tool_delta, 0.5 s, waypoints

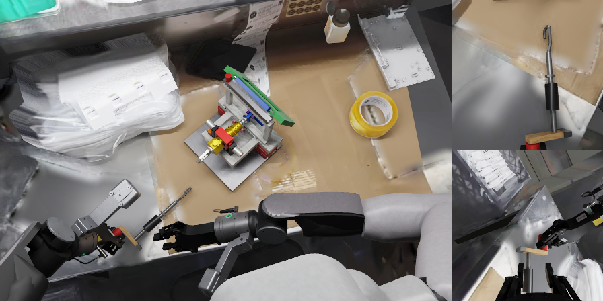R -137 1020 116, -89 44 -9, -43 -78 46, 30. L -253 1058 136, 20 96 20, 69 0 -72, 20. Camera 1099, 0 95 30, 100 0 0

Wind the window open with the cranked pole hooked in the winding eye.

R529516468502500500499 L493490522500500500480
